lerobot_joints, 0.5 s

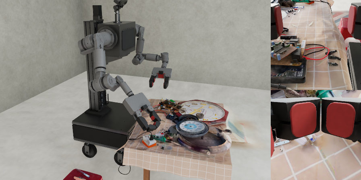R joints -68 58 1 -109 153 -95 -71, 549 -434 54, 73 -30 -61, -38 -93 1, 1. L joints -77 -73 90 -103 -93 79 88, 391 105 175, 12 -97 -22, -99 -11 -4, 106. Torso joints 413. Base. Camera 945 -1818 861, -35 87 -34, 93 37 0
{"right_j1.pos": -68.3, "right_j2.pos": 57.8, "right_j3.pos": 0.7, "right_j4.pos": -108.9, "right_j5.pos": 153.1, "right_j6.pos": -95.3, "right_j7.pos": -71.0, "right_grip.pos": 1, "left_j1.pos": -76.6, "left_j2.pos": -73.3, "left_j3.pos": 90.0, "left_j4.pos": -103.0, "left_j5.pos": -93.4, "left_j6.pos": 79.1, "left_j7.pos": 88.0, "left_grip.pos": 100, "t1.pos": 413.0, "forward.pos": 0.0, "left.pos": 0.0, "turn_left.pos": 0.0}

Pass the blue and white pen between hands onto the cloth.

{"right_j1.pos": -71.4, "right_j2.pos": 59.4, "right_j3.pos": 6.8, "right_j4.pos": -105.2, "right_j5.pos": 153.3, "right_j6.pos": -92.4, "right_j7.pos": -73.8, "right_grip.pos": 0, "left_j1.pos": -85.4, "left_j2.pos": -78.3, "left_j3.pos": 96.6, "left_j4.pos": -94.6, "left_j5.pos": -91.1, "left_j6.pos": 82.3, "left_j7.pos": 90.5, "left_grip.pos": 100, "t1.pos": 413.0, "forward.pos": 0.0, "left.pos": 0.0, "turn_left.pos": -0.3}
